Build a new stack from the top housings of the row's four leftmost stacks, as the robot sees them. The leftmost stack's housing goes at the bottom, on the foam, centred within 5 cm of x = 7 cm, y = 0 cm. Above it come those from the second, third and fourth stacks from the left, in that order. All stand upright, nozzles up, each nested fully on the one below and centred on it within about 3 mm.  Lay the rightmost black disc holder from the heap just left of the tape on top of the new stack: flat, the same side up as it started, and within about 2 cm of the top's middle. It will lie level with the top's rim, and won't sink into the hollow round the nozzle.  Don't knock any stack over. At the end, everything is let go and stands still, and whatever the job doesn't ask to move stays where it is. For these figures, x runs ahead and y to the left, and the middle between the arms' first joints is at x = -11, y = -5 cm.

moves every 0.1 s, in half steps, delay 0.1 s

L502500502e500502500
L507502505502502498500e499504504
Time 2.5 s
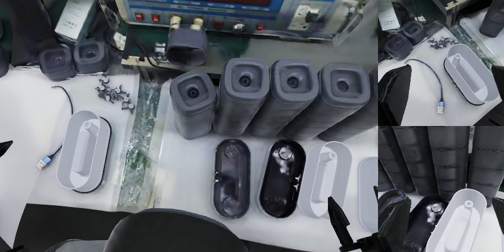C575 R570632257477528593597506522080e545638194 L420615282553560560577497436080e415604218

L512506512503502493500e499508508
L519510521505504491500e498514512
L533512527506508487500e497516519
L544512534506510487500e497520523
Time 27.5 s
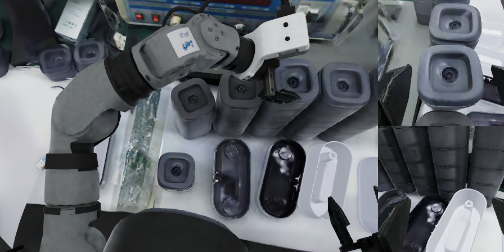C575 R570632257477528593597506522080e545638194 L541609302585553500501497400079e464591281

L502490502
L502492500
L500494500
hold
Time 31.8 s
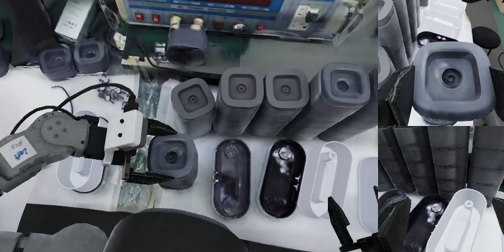C575 R570632257477528593597506522080e545638194 L492623270591540490496484401070e419588243

L485588508
L489562508502500500490
L493530505
L496512501
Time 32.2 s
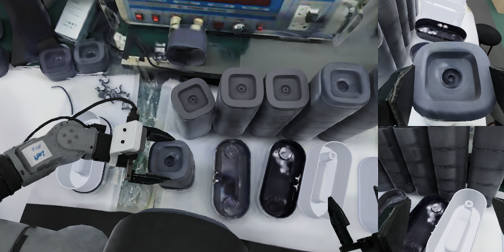C575 R570632257477528593597506522080e545638194 L490637272592538489495484401070e418596248

L496502501
hold
hold
hold
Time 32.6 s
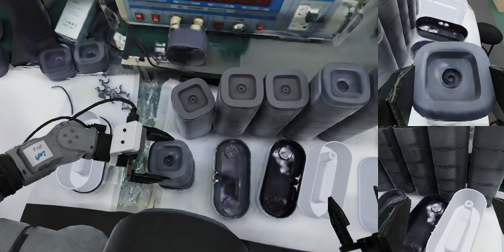C575 R570632257477528593597506522080e545638194 L490638272592538489495485401070e418597249

hold
hold
L500504498
L500510498
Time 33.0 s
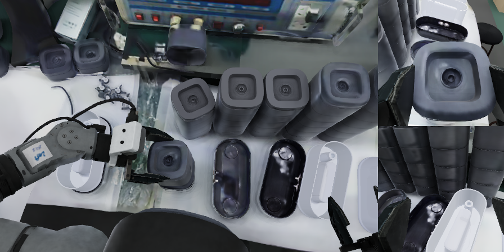C575 R570632257477528593597506522080e545638194 L490638272592538489495484401070e418597248

L502512498
L502512498500498498490
L502512498
L503510495
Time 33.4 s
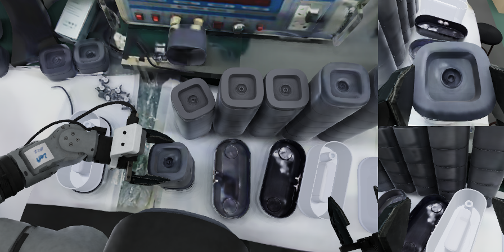C575 R570632257477528593597506522080e545638194 L490640271592538489495484401070e418598249

L505506493
L507504491
L508502489
L510504488500502500490
